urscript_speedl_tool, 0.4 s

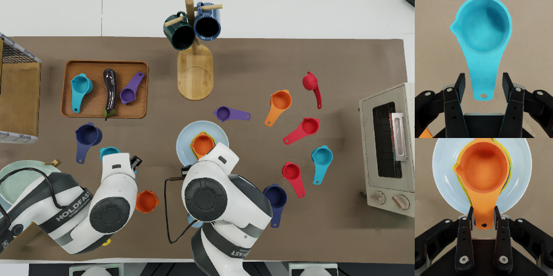R -6 682 -12, -2 99 14, 100 1 9, 34. L -277 733 -23, -27 94 22, 64 0 77, 55. Camera 753, 0 99 11, 100 0 0

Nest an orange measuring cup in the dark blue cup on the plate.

speedl(in_tool([0.000, 0.001, 0.000, 0.00, 0.00, 0.00]), a=5) # right
rq_move(255) # right
speedl(in_tool([0.000, -0.001, 0.001, 0.00, 0.00, 0.00]), a=5) # left
rq_move(98) # left
